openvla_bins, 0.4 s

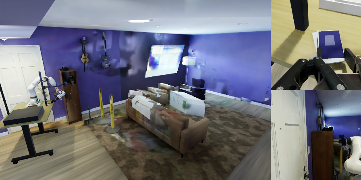R -1868 277 3164, -63 64 -44, -70 -22 68, 46. Camera 1035, 0 -95 -31

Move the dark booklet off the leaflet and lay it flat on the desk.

117 119 144 129 142 134 104
